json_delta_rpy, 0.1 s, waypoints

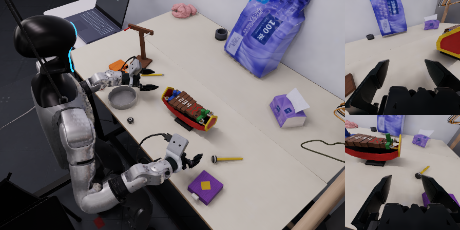R 308 -219 72, 89 30 -35, 35 -93 10, 64. L 357 161 68, 94 -27 -22, -30 -95 -12, 78. Camera -8 -657 851, 32 58 -75, 88 -48 0

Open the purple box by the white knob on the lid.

{"right": {"position": {"x": -63.6, "y": -106.6, "z": 1.5}, "rotation": {"roll": -3.1, "pitch": 20.4, "yaw": -3.3}, "grip": 0.61}, "left": {"position": {"x": -76.0, "y": 54.8, "z": 42.7}, "rotation": {"roll": 26.4, "pitch": -3.0, "yaw": -14.4}, "grip": 0.83}}
